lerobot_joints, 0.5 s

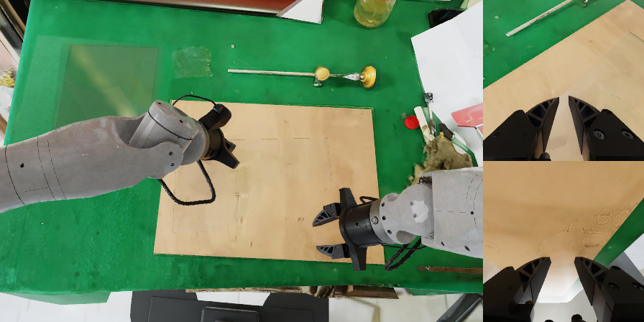R joints -144 71 80 -112 -115 33 -14, 289 -181 16, -9 50 -86, -98 -18 0, 39. L joints 14 -53 8 -99 -109 40 34, 471 23 18, 36 -31 -88, -60 -80 4, 26. Camera 190 -35 750, 31 3 -95, 8 -100 0
{"right_j1.pos": -144.0, "right_j2.pos": 70.8, "right_j3.pos": 79.9, "right_j4.pos": -112.3, "right_j5.pos": -114.8, "right_j6.pos": 33.1, "right_j7.pos": -13.7, "right_grip.pos": 43, "left_j1.pos": 13.7, "left_j2.pos": -52.7, "left_j3.pos": 7.5, "left_j4.pos": -98.7, "left_j5.pos": -108.7, "left_j6.pos": 39.9, "left_j7.pos": 34.0, "left_grip.pos": 29}

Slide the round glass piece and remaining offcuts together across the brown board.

{"right_j1.pos": -143.0, "right_j2.pos": 71.0, "right_j3.pos": 79.8, "right_j4.pos": -113.1, "right_j5.pos": -114.1, "right_j6.pos": 32.4, "right_j7.pos": -14.0, "right_grip.pos": 45, "left_j1.pos": 11.7, "left_j2.pos": -51.0, "left_j3.pos": 7.1, "left_j4.pos": -103.1, "left_j5.pos": -111.1, "left_j6.pos": 43.8, "left_j7.pos": 34.2, "left_grip.pos": 28}
